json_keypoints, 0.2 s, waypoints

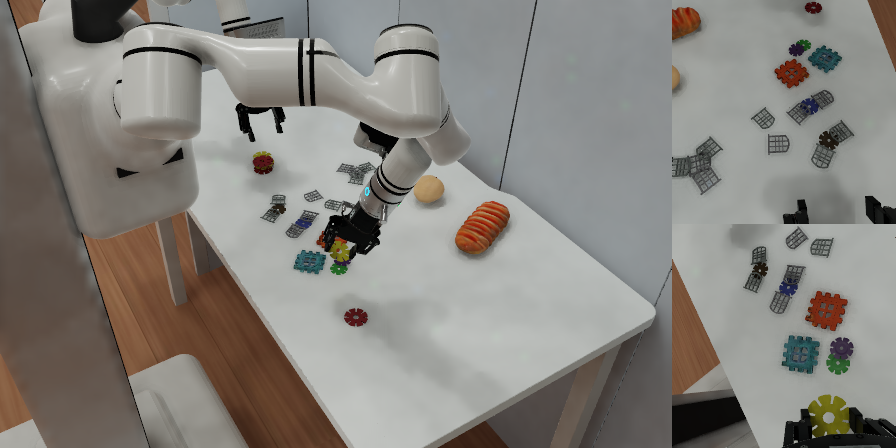R 272 -154 107, -20 40 -90, 79 -48 -39, 39. L 314 212 120, 0 -45 -89, -100 2 0, 57. Camera -185 -890 909, 39 65 -65, 86 -52 0
{"right": {"points": [295.8, -202.1, 214.5, 248.8, -140.1, 118.4, 295.7, -168.7, 95.5]}, "left": {"points": [314.7, 265.6, 227.3, 275.7, 212.7, 119.8, 352.6, 211.2, 120.1]}}

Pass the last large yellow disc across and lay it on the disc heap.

{"right": {"points": [300.9, -209.0, 232.3, 256.3, -129.1, 150.9, 288.3, -153.8, 123.7]}, "left": {"points": [309.3, 259.5, 247.2, 271.2, 186.6, 151.9, 348.0, 186.4, 152.2]}}
